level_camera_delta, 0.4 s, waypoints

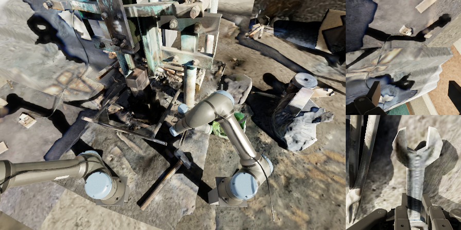R 63 1227 778, 1 95 33, -100 0 2, 21. L -1135 692 -25, -41 56 72, -90 -39 -21, 88. Camera 1502, -1 84 55, 100 1 0

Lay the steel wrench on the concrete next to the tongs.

R500505500500500500479 L500500500500500500500
